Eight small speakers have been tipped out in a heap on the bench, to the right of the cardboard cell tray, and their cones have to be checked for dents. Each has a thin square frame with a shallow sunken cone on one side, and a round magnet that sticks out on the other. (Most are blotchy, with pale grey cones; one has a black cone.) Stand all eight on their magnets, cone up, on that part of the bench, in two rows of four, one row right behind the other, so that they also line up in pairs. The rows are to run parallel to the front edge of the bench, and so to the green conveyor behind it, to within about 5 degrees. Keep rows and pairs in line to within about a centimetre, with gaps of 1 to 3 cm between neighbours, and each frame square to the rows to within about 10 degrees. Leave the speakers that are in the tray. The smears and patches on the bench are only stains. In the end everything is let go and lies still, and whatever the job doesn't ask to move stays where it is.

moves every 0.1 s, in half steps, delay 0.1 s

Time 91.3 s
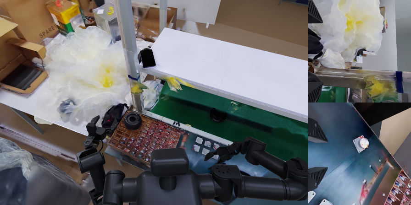C554 R577810338447581474460503592052e645708293 L421759408520526594597504478108e431788284

R405496447498450508500
R423498457498454508500
R440500467498458508500
R460504477499474506500
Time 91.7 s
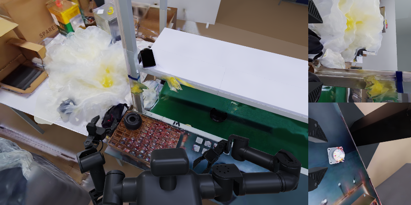C554 R561809328455578456432502573052e645715303 L421759408520526594597504478108e431788284

R472508486499486504500
R487506493500494500500
R496502497
hold
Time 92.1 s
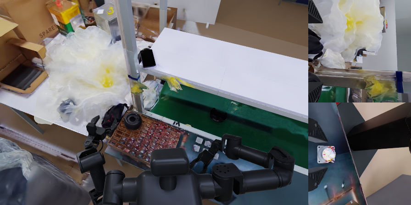C554 R558810326457577453427501569052e643719308 L421759408520526594597504478108e431788284

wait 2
R493514492
R485528483
R484528478
R488522481
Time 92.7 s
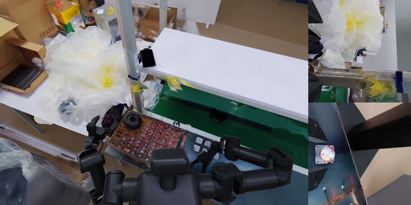C554 R556815324457577454427501569052e643720309 L421759408520526594597504478108e431788284

R490516488
R492510490
R495506495500500502468
R498502498500500502468
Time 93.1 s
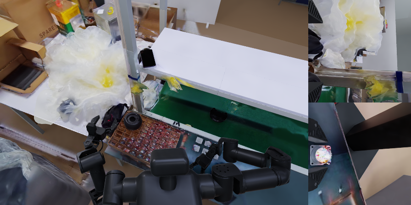C554 R554817322457577453427501569044e643721309 L421759408520526594597504478108e431788284

R500502500500500500477
R500502502500500500488
R500502502500500500488
R500502502500500500488
R502492502
R502484502
